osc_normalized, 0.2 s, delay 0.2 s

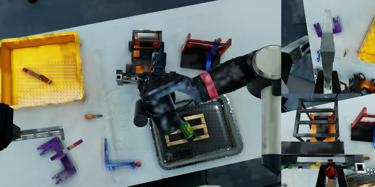R 376 -69 218, 54 -13 -83, -23 -97 0, 16. L 267 365 325, -28 -18 -94, 96 4 -29, 10. Camera 172 24 992, 20 -4 -98, -19 -98 0

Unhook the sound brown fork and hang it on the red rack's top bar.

[0.010, 0.051, 0.005, 0.000, -0.004, 0.001, 1.00, 0.000, 0.000, 0.000, 0.000, 0.000, 0.000, 1.00]
